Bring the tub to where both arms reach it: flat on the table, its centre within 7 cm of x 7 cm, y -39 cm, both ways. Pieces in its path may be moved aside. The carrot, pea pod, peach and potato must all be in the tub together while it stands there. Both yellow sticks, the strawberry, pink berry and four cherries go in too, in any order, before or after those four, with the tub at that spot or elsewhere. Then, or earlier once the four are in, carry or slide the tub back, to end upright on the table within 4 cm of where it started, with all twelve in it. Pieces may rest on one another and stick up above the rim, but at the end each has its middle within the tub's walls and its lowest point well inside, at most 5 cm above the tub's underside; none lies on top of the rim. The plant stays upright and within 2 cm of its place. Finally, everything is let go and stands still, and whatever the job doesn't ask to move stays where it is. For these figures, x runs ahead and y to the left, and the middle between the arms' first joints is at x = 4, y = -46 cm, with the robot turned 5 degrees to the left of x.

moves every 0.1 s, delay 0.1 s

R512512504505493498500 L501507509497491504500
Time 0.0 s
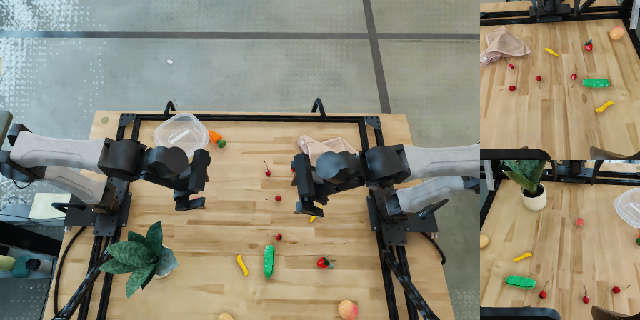C565 R532699312428570496495500600073 L474701316572569494492500400074

R523524509510487495500 L502514517493482509500
R539547514516475490500 L504523531490469513500
R550569518521466485500 L502533541487460518500
R555582517522458482483 L497540544486454520500
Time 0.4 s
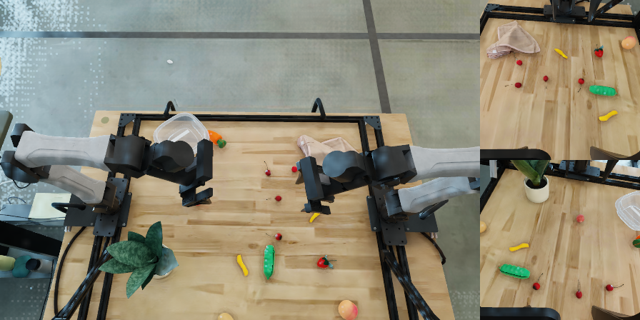C565 R538704315430571495484491598073 L477702321571571501509494401074

R555583515521453482483 L493540543486450520500
R555583514513456480471 L492536540487449518500
R556585513507461478485 L491534539488447516500
R545570508501472479486 L490533540489446514500
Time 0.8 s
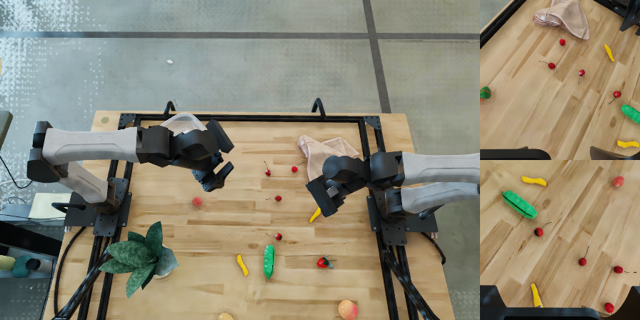C565 R554728322448584487448481583037 L479710333554581521554485417074

R534555502498480481508 L489534539491444514500
R520533497496486487500 L489534540493443512494
R515521495497491491500 L489535540496443511494
R515516494497494493500 L488535542499442510492
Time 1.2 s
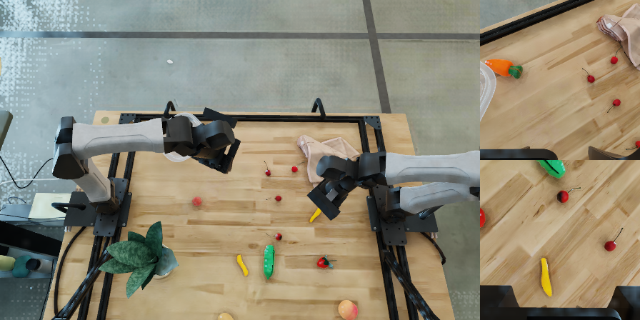C565 R561741324462591481433488573035 L481718345532588536589485457067

R515515494497496493500 L488536544502442509500
R515515494497497493500 L488537546506442508488
R515515494497497493500 L488539549509442507500
R514513495497498493500 L488542553512446507488
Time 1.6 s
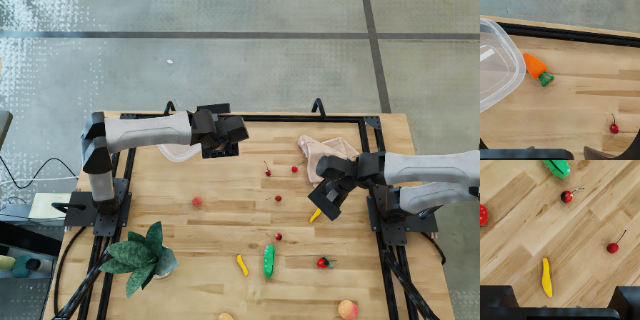C565 R561742324464591479431489571035 L484727358506588547599488510053

R511509497498499495500 L489543557515449506500
R507504498499500497500 L488540548513461506495
R505502499 L487535537510471507506
R503501499 L485522520506483507500
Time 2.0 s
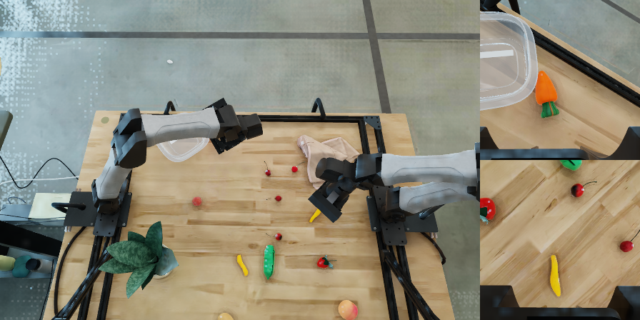C565 R564744323468592477429493570035 L486738374481582554584485552048

R502500500 L486513509503490506500
L486509503502495506500
L487508501501497506500
L487509500500498507500
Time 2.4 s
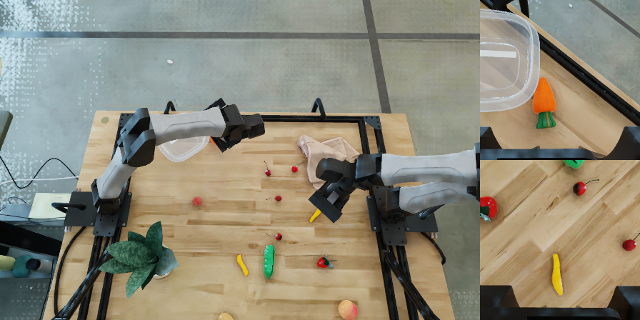C565 R564745323469592477429494570035 L486741378476580556579482559046

L487509499499498507500
L488509499499498507500
L491509500499499505500
L495506500499500503500
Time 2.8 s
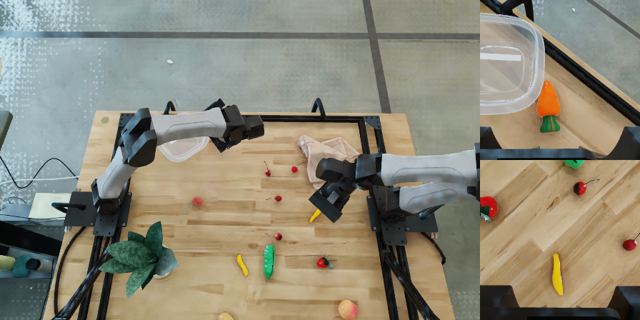C565 R564745323469592477429494570035 L484742378472578555578485560046

L498502501
hold
hold
hold
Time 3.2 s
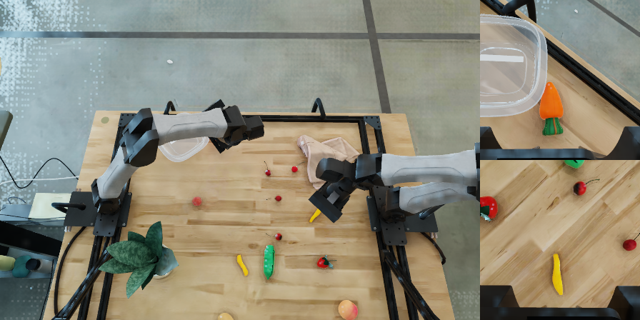C565 R564745323469592477429494570035 L483742378471578555578486561046

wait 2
L497516503496500501500
L494530506493499502500
L489540507490499503500
L489545506488498503500
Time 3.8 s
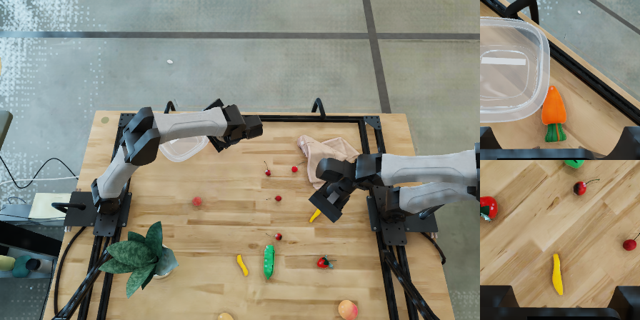C565 R564745323469592477429494570035 L480746380468578553578490562046

L495538501490499501500
L503528499492500499500
L508518496494501498500
L509513495496501497500
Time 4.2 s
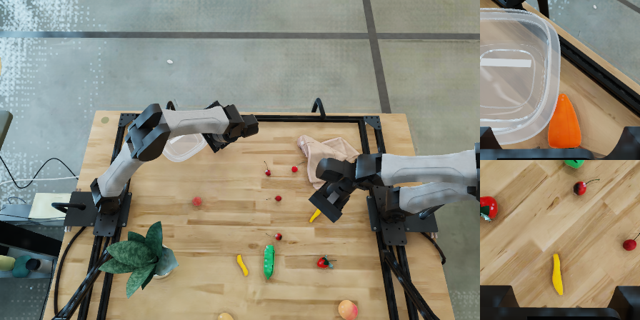C565 R564745323469592477429494570035 L475756383461580546576499565046

L509507497497501497496
L509503499498501496500
L509503499498501496460
L509503498498501496461
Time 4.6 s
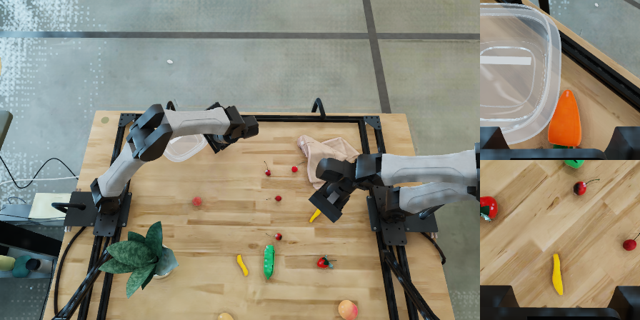C565 R564745323469592477429494570035 L475757382460580546576501565034

L509503499498501496471
L509503498498501497474
L509503498498501496474
L509503498498500496474
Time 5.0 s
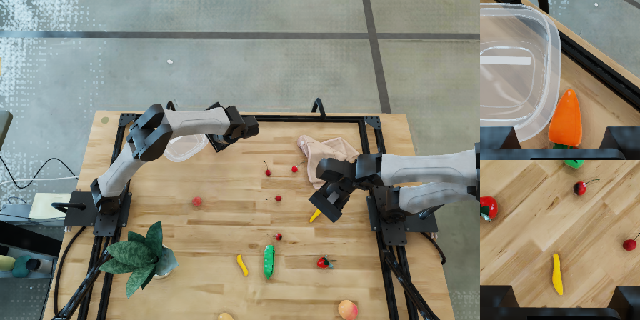C565 R564745323469592477429494570035 L475757382461580546576501565027

L519493499499500496490
L529483500499500496490
L533460503502502490490
L523440502505503488490
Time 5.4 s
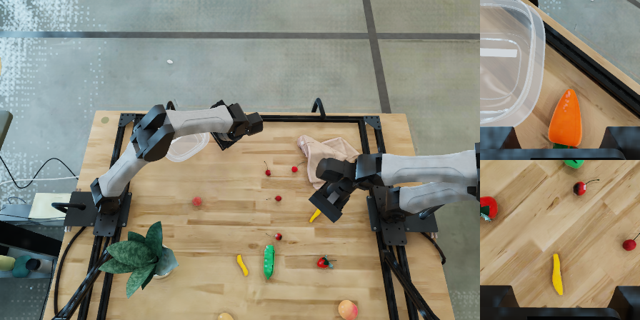C565 R564744323469592477429494570035 L483756384467582546576495565027

L495430496503507488490
L478419496502509485490
L455425498500511485490
L443440506500511484490
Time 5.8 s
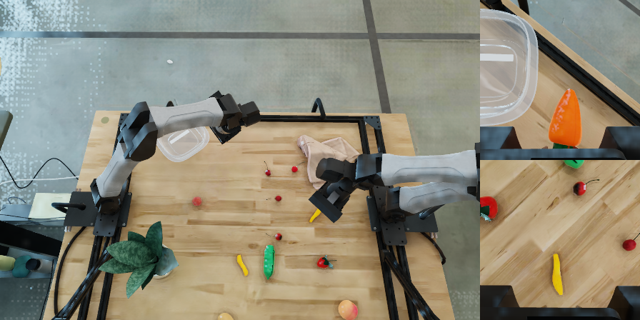C565 R564744323469592477429494570035 L482740383479586547579486560026

L434476511498510489490
L432503510496510494490
L449534505492510500490
L464552500488510505490
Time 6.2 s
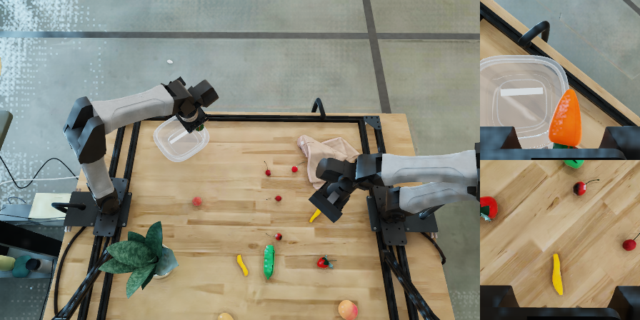C565 R564744323469592477429494570035 L457734386488590543580483558026

L488547502490509504490
L503540503492507504490
L506531500494505504490
L503523497496503505490
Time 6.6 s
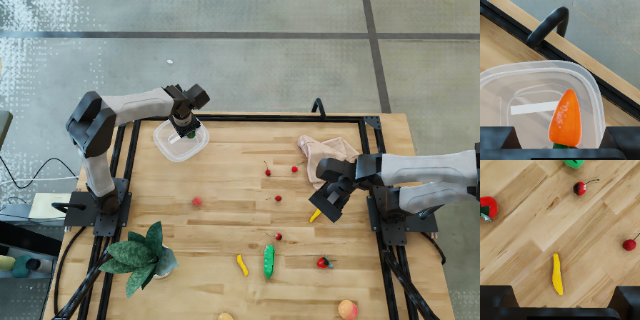C565 R564744323469592477429494570035 L450750387484593532584496554026

L503510498499502503490
L502502500
L502500500
L502500500
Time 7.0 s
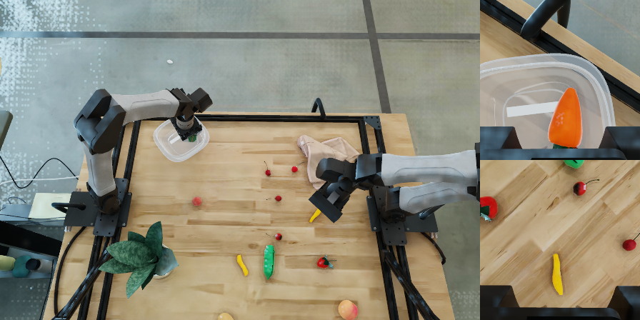C565 R564744323469592477429494570035 L450754386483594529585499553026

L502500500
L502500500
L502500500
hold
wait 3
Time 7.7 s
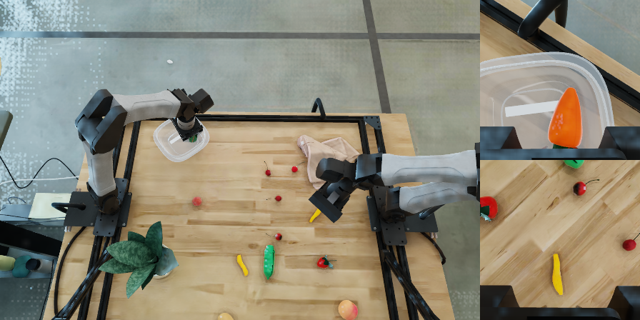C565 R564744323469592477429494570035 L451754386482594530585500552026

hold
hold
L500498501500500500514
L499498501500500500510
L499498501500500500510
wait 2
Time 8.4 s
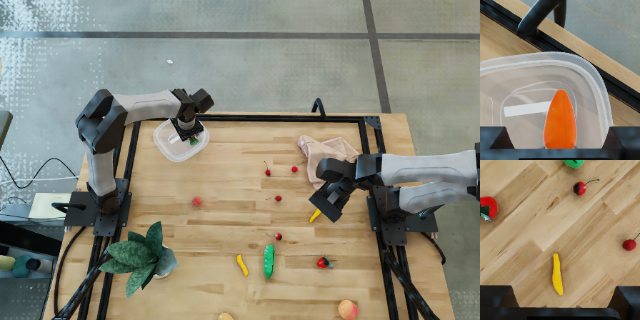C565 R564744323469592477429494570035 L451754387482594530585499552034

hold
hold
hold
L497477500505502495500
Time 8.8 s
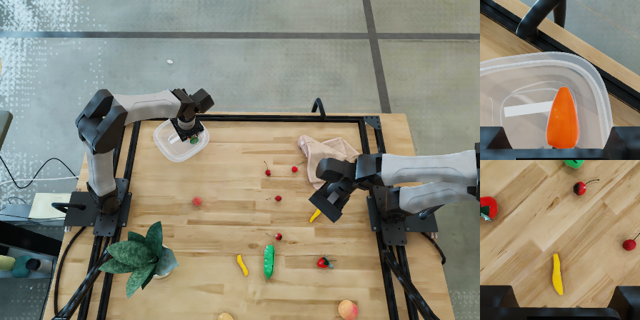C565 R564744323469592477429494570035 L451754386482594530585500552036

L496455499509504490500
L497439485513515486500
L499434472515525484500
L503454457512536488500
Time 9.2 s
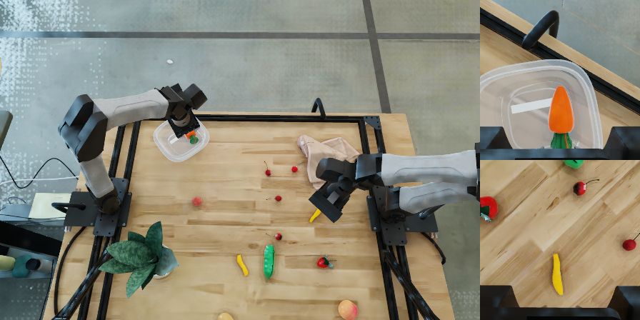C565 R564744323469592477429494570035 L450741385493592539588487545036

L509476446509544493500
L513498443507549499500
L513507443506551501500
L513510448507551502506
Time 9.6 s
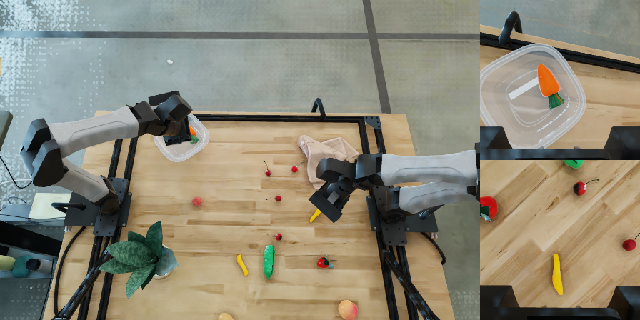C565 R564744323469592477429494570035 L451732370518587546598478503036

L514510450508551501506
L514513451509552501509
L514515451509552502500
L512524450507552505510
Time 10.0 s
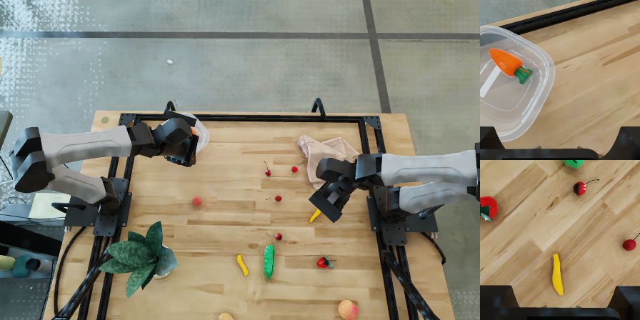C565 R564744323469592477429494570035 L454736354536585538587484453045

L511532450506551507506
L508538450504548509509
L505543452503545512500
L505540462501535512500
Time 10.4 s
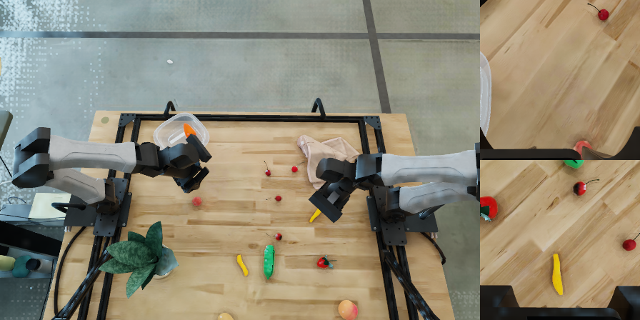C565 R564744323469592477429494570035 L457744338544587522553494415056

L506534471500526510500
L505527483499515508500
L506521489498509506500
L508511494498505502500
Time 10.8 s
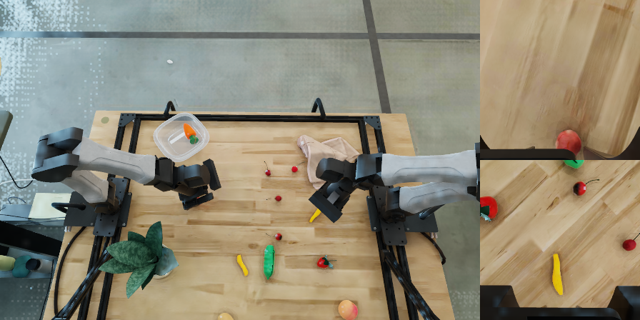C565 R564744323469592477429494570035 L457755330534593512530501404058

L509506496498503500500
L507502496498502498500
L506501496498501498500
L505500496498501498500
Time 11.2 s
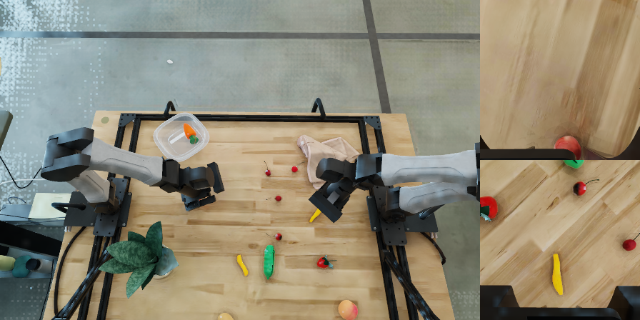C565 R564744323469592477429494570035 L458758330532594511528502404058

L505500496
L505500496
L505501496
L504501497
L503500497
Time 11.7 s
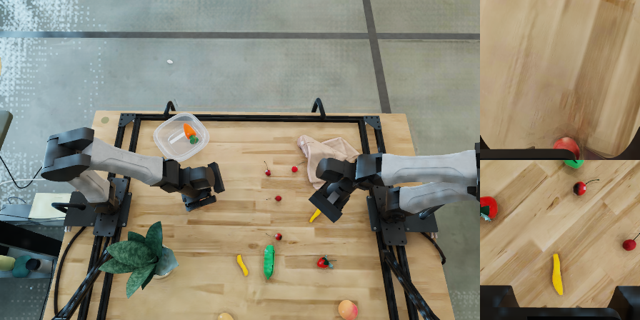C565 R564744323469592477429494570035 L458758330532594510527501404058

L502500498
hold
hold
hold
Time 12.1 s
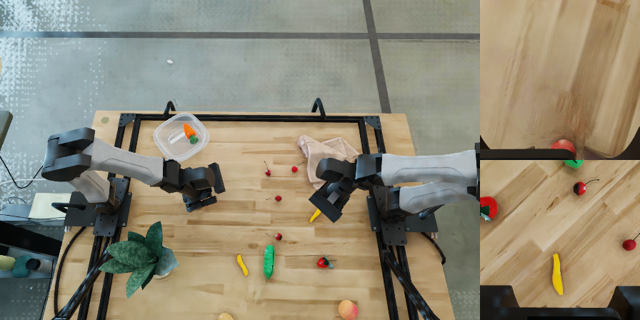C565 R564744323469592477429494570035 L459758329533594509527500404058

hold
L499500500500500500460
L499500500500500500460
L499500500500500500460
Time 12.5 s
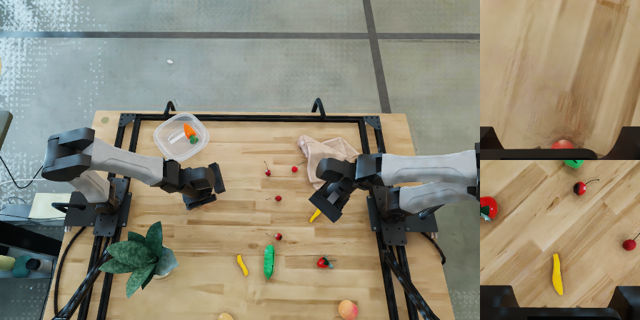C565 R564744323469592477429494570035 L459758329534594509527500404036

L499500501500500500473
L499500501500500500473
L499500500500500500473
L497483505501498494490
L494467510502497487490
